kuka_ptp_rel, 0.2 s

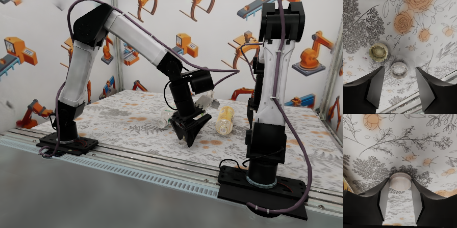R joints 2 110 72 -42 -1 1, 347 -293 19, 16 1 -99, 4 -100 0, 39. L joints -72 112 76 -36 -12 -28, 136 -71 27, 26 -24 -93, -65 -76 1, 57. Camera -505 -263 358, 88 34 -34, 36 -93 0

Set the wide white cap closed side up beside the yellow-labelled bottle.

R: GRIP(32.6)
L: PTP_REL {A1 -0.01, A2 0.00, A3 0.08, A4 -0.06, A5 -0.01, A6 0.00}
L: GRIP(56.8)
